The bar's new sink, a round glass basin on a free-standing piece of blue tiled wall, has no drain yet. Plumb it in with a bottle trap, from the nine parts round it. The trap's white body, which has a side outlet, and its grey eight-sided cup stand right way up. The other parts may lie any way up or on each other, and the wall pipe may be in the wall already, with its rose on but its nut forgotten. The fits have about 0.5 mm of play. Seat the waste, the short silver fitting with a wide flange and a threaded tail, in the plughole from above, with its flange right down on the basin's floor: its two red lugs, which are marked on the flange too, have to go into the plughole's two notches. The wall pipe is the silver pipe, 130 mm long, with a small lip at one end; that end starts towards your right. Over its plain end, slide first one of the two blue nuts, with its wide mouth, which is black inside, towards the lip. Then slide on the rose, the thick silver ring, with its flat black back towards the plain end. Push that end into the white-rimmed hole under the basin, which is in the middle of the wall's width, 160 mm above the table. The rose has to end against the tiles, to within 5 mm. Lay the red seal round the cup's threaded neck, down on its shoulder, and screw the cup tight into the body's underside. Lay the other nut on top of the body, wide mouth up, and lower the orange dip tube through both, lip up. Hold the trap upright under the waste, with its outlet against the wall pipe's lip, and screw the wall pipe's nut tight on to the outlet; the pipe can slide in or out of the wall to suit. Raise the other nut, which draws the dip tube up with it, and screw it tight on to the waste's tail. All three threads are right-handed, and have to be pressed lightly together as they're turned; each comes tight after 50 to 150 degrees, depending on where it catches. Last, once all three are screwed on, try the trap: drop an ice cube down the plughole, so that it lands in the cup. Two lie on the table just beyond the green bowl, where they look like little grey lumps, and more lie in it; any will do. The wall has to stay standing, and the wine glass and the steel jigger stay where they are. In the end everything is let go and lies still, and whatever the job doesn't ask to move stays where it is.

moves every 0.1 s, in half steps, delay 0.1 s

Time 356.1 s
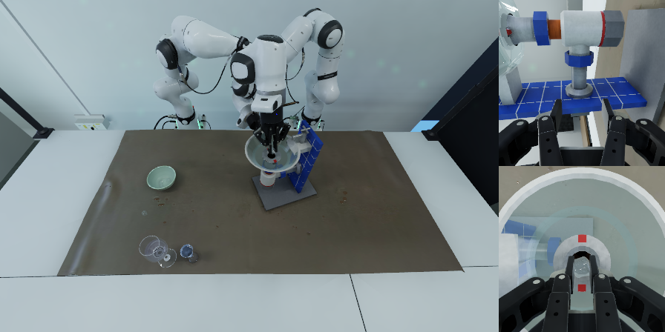C554 R521643371512594469406500465019e429601475 L524678415546514412495599513050e577590506

hold
hold
hold
hold
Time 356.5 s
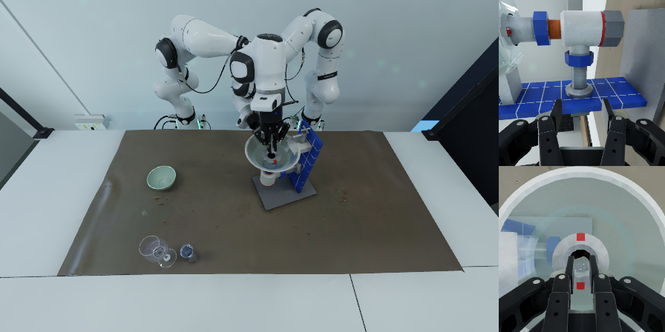C554 R520643371512594468407500464019e428600476 L524678415546514412495599513050e577590506

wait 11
R504504500
R504508500
R504512500
R504514500
R504516500
R502516500
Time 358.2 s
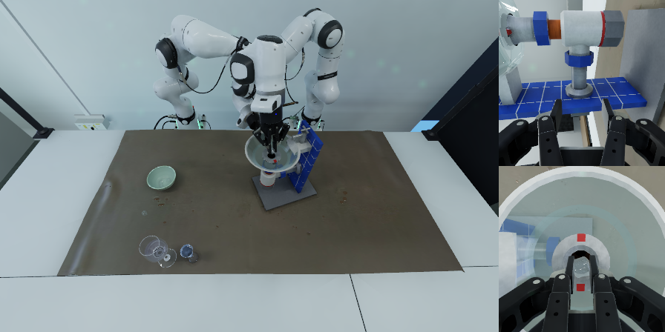C554 R520644371512594468407499464019e428600475 L524678415546514412495599513050e577590506

R502516500
R502516500
R502512502
R502508502
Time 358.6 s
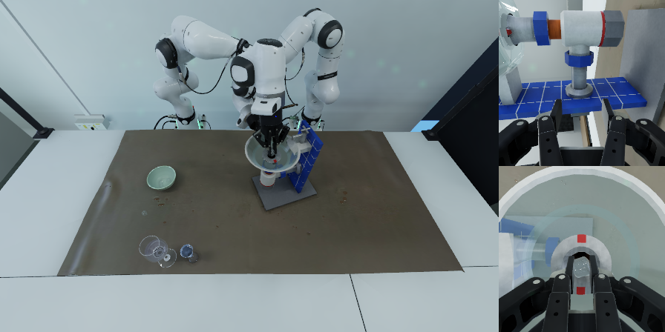C554 R521646371512594468407499464019e428600475 L524678415546514412495599513050e577590506

R502504502
hold
hold
R500502502500502498514
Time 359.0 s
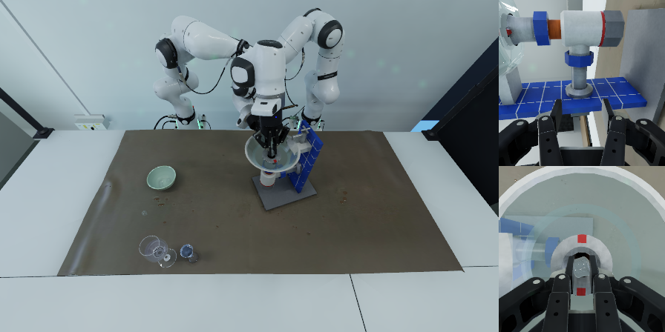C554 R521646371512594469407499464019e428600475 L524678415546514412495599513050e577590506

R500502502500502498512
R500502502500502498512
hold
R498498504
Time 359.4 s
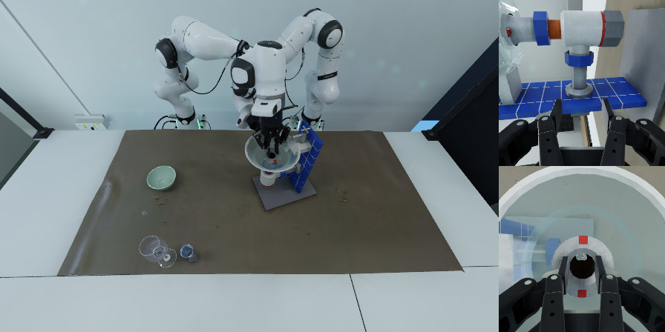C554 R521647371512594468407500463031e428600475 L524678415546514412495599513050e577590506

R496496504
R496496504
R496496504
R498498504
